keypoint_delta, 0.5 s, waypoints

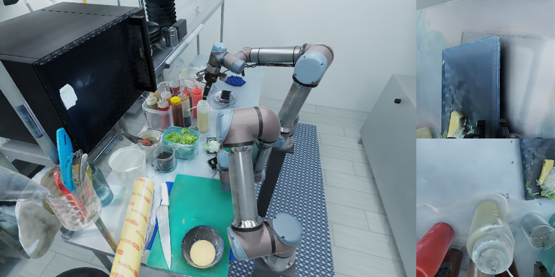R -17 758 1210, -26 96 5, -17 0 -99, 87. L 84 1003 966, 0 64 77, 1 77 -64, 17. Camera 1023, 0 68 74, 100 0 0

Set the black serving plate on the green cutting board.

R500500500501500504499500496 L500497501500487510500513489
